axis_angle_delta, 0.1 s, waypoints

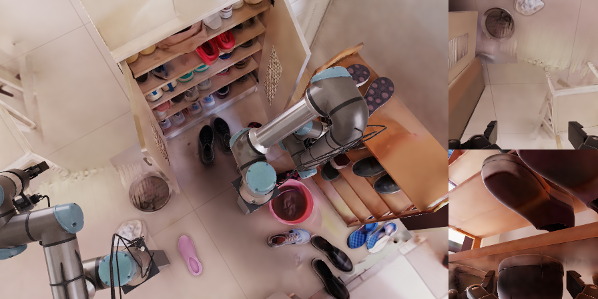R -46 -787 606, -47 -72 -51, 85 -53 -4, 86. L 379 356 986, 47 -1 -88, 2 100 0, 87. Camera -148 -45 1979, 25 -16 -95, -53 -85 0

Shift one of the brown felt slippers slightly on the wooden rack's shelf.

right position: -0.2 -0.5 0.0; rotation: -0.55 -0.67 -0.51 0.1; gripper: 8.7
left gripper: 8.7
